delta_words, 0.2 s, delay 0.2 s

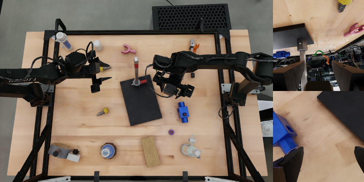R 150 878 179, -10 90 -42, -88 12 46, 66. L -134 831 271, 81 56 18, -14 -12 98, 49. Camera 949, -1 98 21, 100 1 0

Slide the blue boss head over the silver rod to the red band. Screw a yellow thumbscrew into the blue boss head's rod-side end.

R right 19 up 3 near 18 tipnear 7 ccw 15 tipleft 1 open 1 L left 19 down 11 away 11 tipnear 2 cw 2 tipleft 5 open 1
